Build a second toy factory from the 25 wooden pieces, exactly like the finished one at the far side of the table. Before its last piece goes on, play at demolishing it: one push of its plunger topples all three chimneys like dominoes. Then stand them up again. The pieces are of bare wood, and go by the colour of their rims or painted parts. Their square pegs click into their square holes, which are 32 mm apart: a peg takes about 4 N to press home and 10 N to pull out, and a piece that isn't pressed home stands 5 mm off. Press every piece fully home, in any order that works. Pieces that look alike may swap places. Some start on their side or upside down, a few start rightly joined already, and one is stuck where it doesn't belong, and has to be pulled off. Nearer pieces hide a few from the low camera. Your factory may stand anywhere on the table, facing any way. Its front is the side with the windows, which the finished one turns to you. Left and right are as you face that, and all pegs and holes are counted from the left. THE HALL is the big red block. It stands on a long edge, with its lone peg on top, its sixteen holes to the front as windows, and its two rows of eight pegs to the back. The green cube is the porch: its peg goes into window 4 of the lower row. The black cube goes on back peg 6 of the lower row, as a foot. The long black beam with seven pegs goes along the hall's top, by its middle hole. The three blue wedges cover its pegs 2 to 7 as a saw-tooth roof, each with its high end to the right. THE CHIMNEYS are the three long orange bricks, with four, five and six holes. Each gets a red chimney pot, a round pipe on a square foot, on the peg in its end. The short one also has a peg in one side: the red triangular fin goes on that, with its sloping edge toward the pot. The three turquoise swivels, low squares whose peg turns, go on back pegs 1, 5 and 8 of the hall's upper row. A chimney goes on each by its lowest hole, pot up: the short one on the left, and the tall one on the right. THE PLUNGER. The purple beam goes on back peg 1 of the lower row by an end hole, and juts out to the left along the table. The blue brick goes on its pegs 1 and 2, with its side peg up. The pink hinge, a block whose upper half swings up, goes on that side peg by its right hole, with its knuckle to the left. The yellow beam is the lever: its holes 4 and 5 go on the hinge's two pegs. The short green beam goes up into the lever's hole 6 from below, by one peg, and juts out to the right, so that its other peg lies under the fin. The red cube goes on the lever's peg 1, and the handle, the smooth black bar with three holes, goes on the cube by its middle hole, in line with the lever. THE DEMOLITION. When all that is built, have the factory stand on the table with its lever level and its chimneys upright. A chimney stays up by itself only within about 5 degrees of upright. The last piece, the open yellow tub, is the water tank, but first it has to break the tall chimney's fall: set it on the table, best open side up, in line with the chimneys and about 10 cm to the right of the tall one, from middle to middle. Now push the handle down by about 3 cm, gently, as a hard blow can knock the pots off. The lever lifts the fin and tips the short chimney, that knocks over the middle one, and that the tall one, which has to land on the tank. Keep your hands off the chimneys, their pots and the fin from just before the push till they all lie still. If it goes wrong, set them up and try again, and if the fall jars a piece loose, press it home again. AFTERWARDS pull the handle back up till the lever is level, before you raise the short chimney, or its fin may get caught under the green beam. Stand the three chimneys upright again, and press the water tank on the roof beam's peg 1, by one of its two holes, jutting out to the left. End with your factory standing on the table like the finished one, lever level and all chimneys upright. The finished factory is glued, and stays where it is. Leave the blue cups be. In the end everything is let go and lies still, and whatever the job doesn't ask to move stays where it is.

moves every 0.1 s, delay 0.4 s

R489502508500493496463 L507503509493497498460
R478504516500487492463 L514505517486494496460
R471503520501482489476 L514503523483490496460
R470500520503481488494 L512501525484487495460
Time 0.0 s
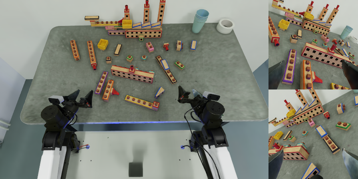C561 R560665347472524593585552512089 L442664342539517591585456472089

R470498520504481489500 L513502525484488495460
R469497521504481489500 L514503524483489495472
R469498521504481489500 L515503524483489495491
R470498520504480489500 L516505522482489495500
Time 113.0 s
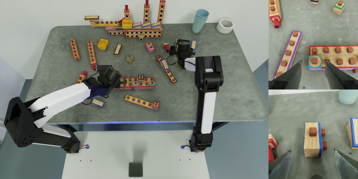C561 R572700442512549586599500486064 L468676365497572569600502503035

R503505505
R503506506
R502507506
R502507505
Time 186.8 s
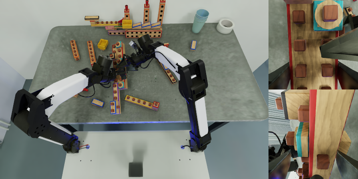C561 R478672379414547480540586533066 L480679373539575553590457493064

R501499501500501499460
R501499501500501499460
R501499501
hold
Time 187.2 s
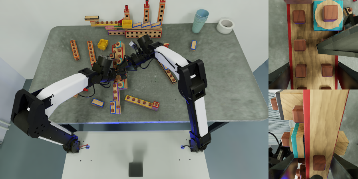C561 R478673379414548480540586533043 L480679373539575553590457494064

hold
hold
hold
L499500500500500500524
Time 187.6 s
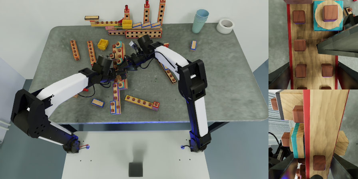C561 R479673379415548480541585532043 L481679373540575553590457493064

L499501500500500500524
L500501500500500500521
R497493497499497505490 L497509496497499502500
R496492496499497506490 L497510495496499503500
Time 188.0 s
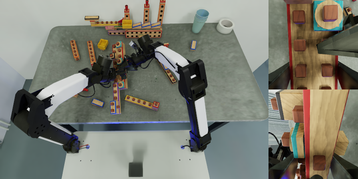C561 R479673379415549480541585532043 L481679373540575553590457493065

R497493497499497505490 L497508496497499502500
R498494498500498503490 L498505497
R499497499 L493490492
L487477486
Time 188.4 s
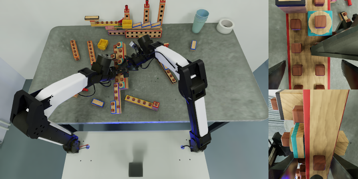C561 R479675380416552482545584532043 L481677374541573555589456492087

L488478488
L487477492499498500500
L484473493498497501500
L483470493499497500500
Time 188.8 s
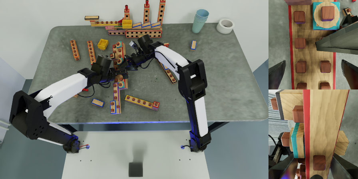C561 R479674379415549481542585532043 L479676372540575553590457493087

R502488486 L474467496499493501500
R505477472501500499490 L464464498498490501500
R506471466503500498490 L459470500498488501500
R506472469504500497490 L460483500497488502500
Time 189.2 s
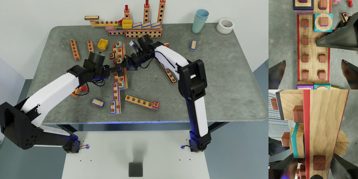C561 R479673379415549480541585532043 L474666369538575555590457496087

R508480473503501494490 L462490500497488502500
R507493485502502494490 L476493500499493501500
R509492483504501493490 L475499500499492501500
R512489478505500492490 L469505501499491501500
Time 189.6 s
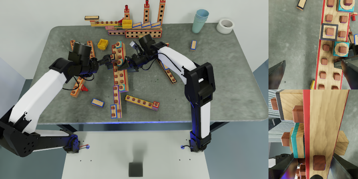C561 R480664370415548480540585535043 L462654369530576558590458508087

R515483471507499491490 L462507502499489501500
R515485474508497490490 L466515502499490501500
R516493480509497488490 L472523502499492501500
R518498483510497486490 L475527502500493500500
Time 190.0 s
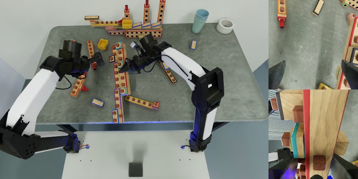C561 R483659362418553481544582537043 L450653370522577559589459520087

R513498490508499490490 L485514503501496500500
R514499493509497489490 L495502503
R517503495511495486490 L501496502
R521508497513492483490 L501497501
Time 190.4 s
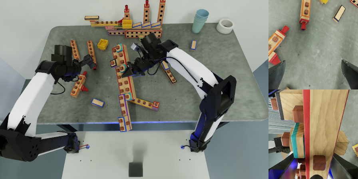C561 R488653352424563481549574546043 L438661370512580559586462534087

R522512499513491482490 L501497501
R522516504513490482490 L501497501
R522519507512489481490 L501498501
R522520510511488481490
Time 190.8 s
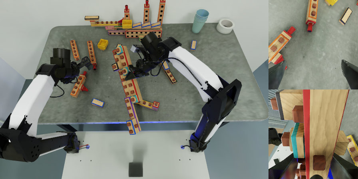C561 R493652349434573484554562557043 L435663370510580560585462536087

R522521511510488481490
R522522512510487481490
R522522512509486480490
R522522514508486480490
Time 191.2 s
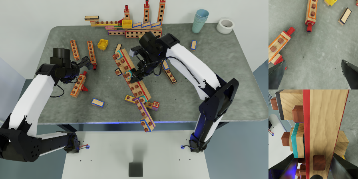C561 R499656350449585486554544572043 L435663370511579560585462535087

R523523514508486480490
R524524515507485480490
R524523516507484480490
R524523517506484480490
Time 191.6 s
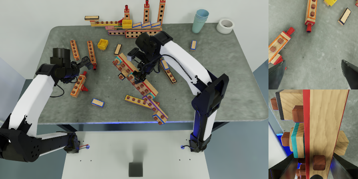C561 R504662354467594488547527584043 L435663370511579560585461535087

R524523517506484480490
R524523518505484480490
R525523519505483479490
R525525520504483479490
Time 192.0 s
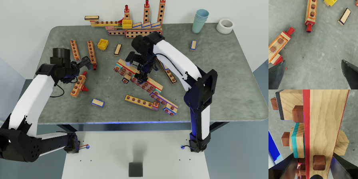C561 R508670359486598490533514593043 L435663370511579560585461535087

R525524518503485480490
R523518514503489483490
R520514511503492486490
R518513510503494488490
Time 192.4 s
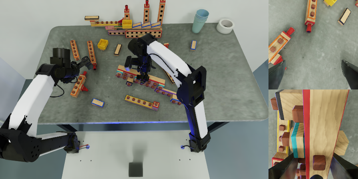C561 R512679366502600494515506599043 L435663370511579560585461535087

R518514508502496489490
R518512506502497489490
R518509505502497489490
R517508504502497489490
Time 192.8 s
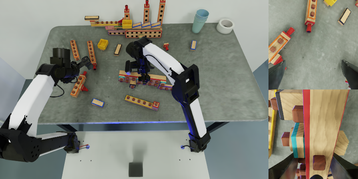C561 R514686370513599496503504600043 L435663370511579560585461535087

R517508504502497489490
R518508504502497489490
R517508504502497490490
R516506504502498490490
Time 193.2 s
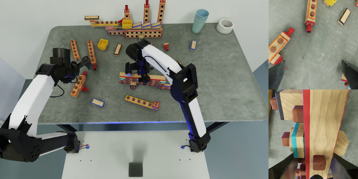C561 R514690372514599496500504600043 L435663370511579560585461535087

R515503503502499491490
R515501503502499491490
R515500503503499492490
R515500503503499492490
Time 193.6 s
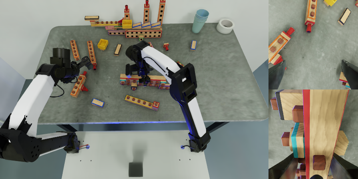C561 R515693372517598497498504600043 L435663370511579560585461535087

R515500503502499492490
R512498502502499493490
R510498501501500495490
R506498500501500497490
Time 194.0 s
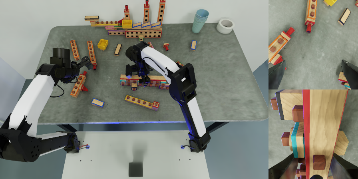C561 R516694373518598497497504600043 L435663370511579560585461535087

R503499500
R502499500
hold
hold
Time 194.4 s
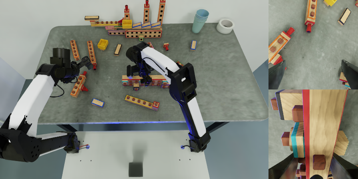C561 R518694373523597499497502600043 L435663370511579560585461535087

hold
hold
hold
hold
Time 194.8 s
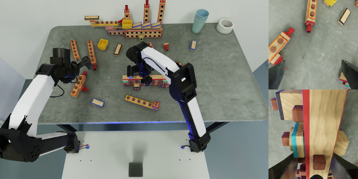C561 R519694373524597499497502600043 L435663370511579560585461535087

R500504500
R501507500
R500508501500499500490
R499507502
R499508502
R500509502
R500506502
R500503502
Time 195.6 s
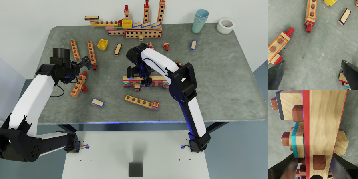C561 R519696373524597498497503600043 L435663370511579560585461535087

R499502502
R499502502
R499502502
R498502502
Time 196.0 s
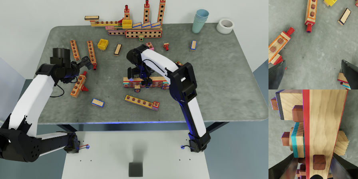C561 R520698373525597499496502600043 L435663370511579560585461535087

R498502501
R498502501
R499501501
R499501500
hold
R499501500500500500524
R500501500500500500524
R500500500500500500521
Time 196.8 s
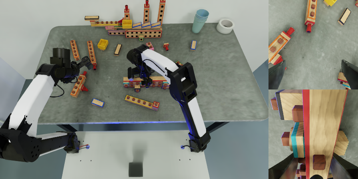C561 R520698373524597499496502600043 L435663370511579560585461535087

hold
hold
hold
hold
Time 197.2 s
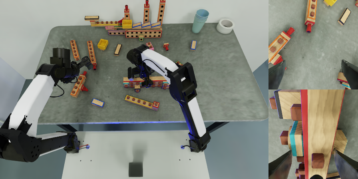C561 R520698374525597500496501600064 L435663370511579560585461535087

R498484500
R496468501500501501500
R497458508502505504486
R500459513503509507486
R505467520505514509491
R507474523506516510500
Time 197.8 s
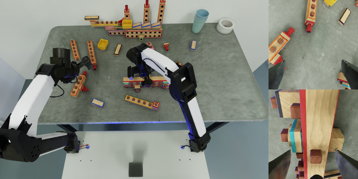C561 R519694375524597501496500600066 L435663370511579560585461535087

R505483525506516511500
R503487526507515512500
R503494527507515513500
R502497529508516513500
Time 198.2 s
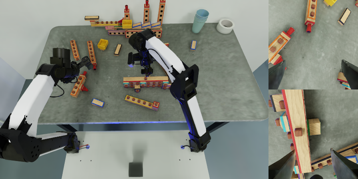C561 R519679382515599506508493599053 L435663370511579560585461535087

R501498530509516514500
R501499531509516514500
R500500532510516514500
R501500532510516514500
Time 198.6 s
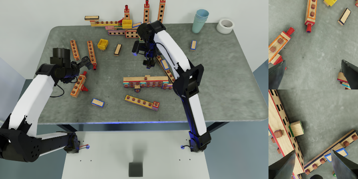C561 R521674391503599512527488595052 L435663370511579560585461535087

R501499532510516514500
R501498533510516514500
R502499533510516514500
R501499533510516514500
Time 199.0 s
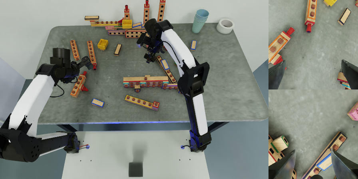C561 R523675402491597523548484586052 L435663370511579560585461535087

R501501534511516514500
R502502534511516514500
R502508534511516514500
R503511535511516514500
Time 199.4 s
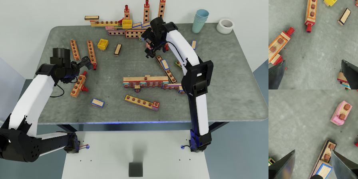C561 R524676411483593534564484575052 L435663370511579560585461535087

R502517534510515514500
R501519531510513513500
R501518525507511510500
R499514521506508507500
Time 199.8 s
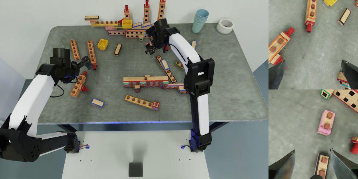C561 R525680424477584549581489558052 L435663370511579560585461535087

R499511517505506505500
R501512514504505504500
R502511512503504503500
R502508511503504502500
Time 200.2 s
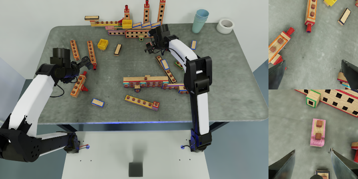C561 R526687432475577559589495545052 L435663370511579560585461535087

R501507509502503502500
R500506509502503502500
R501506509502503502500
R501505510503503502500
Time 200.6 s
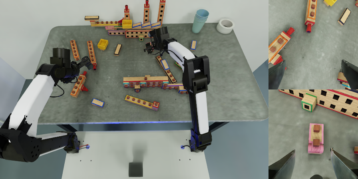C561 R525691437474573563591498540052 L435663370511579560585461535087

R501502509503503501500
R501500507503502501500
R501499505
R501499504
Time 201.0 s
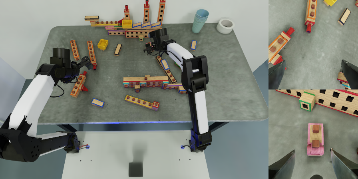C561 R525694438474573564592500538052 L435663370511579560585461535087

R501500503
R502500503
R501501502
hold
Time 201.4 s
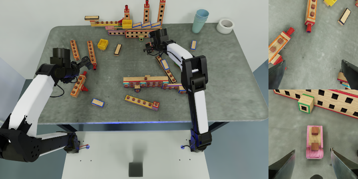C561 R525694440473571565593500538052 L435663370511579560585461535087

hold
hold
hold
hold
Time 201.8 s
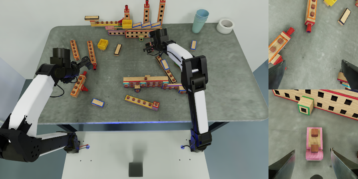C561 R525694440473570566593500537052 L435663370511579560585461535087

R498507507
R497513512
R497514513499501499500
R498506508
R498503506
R497504506
